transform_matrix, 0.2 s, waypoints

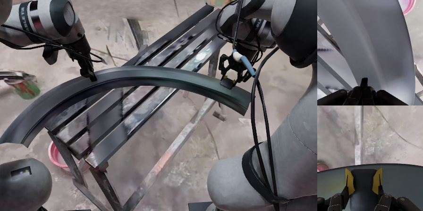R 493 -379 969, -5 13 -99, -60 -79 -7, 51. L 475 151 1016, -4 -19 -98, 99 12 -7, 0. Camera -132 -25 1602, 62 -7 -78, -7 -100 4
right matrix: 0.795 -0.605 -0.052 0.493 -0.595 -0.793 0.130 -0.379 -0.120 -0.073 -0.990 0.969; gripper: 0.051
left matrix: -0.134 0.990 -0.044 0.475 0.973 0.123 -0.194 0.151 -0.187 -0.069 -0.980 1.016; gripper: 0.000

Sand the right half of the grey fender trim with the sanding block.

right matrix: 0.826 -0.554 -0.103 0.514 -0.542 -0.831 0.127 -0.341 -0.156 -0.049 -0.987 0.963; gripper: 0.011
left matrix: -0.138 0.988 -0.069 0.469 0.972 0.122 -0.201 0.151 -0.190 -0.095 -0.977 1.000
